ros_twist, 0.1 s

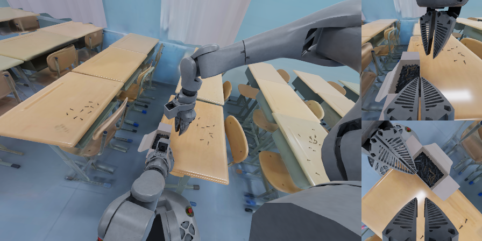R 439 -177 92, -1 -1 -100, 94 35 -1, 20. L 380 -104 55, 73 -34 -60, -43 -90 0, 2. Base. Head -18 48. Camera 54 8 613, 63 -29 -72, -26 -95 17

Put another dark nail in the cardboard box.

right_twist: {linear: {x: 0.043, y: -0.253, z: -0.011}, angular: {x: 0.03, y: -0.19, z: -0.57}}
right_gripper: {position: 0.022}
left_twist: {linear: {x: 0.000, y: 0.000, z: 0.000}, angular: {x: 0.00, y: 0.00, z: 0.00}}
left_gripper: {position: 0.000}
cmd_vel: {linear: {x: 0.000, y: 0.000}, angular: {z: 0.00}}
head: {pan: 0.00, tilt: 0.00}
